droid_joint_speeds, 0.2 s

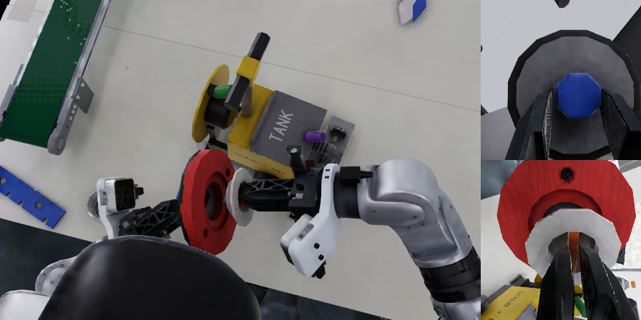R joints -39 -58 22 -20 20 -31 65, 187 -18 253, -14 90 -41, 38 43 82, 6. L joints 24 7 7 -26 -86 54 -47, 172 54 221, 59 -63 50, -38 32 87, 34. Camera 83 -36 761, 27 7 -96, 24 -97 0

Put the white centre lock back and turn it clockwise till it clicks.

[0.06, 0.10, 0.05, -0.05, -0.15, 0.02, -0.12, 1.00, 0.00, 0.00, 0.00, 0.00, 0.00, 0.00, 0.00, 0.76]
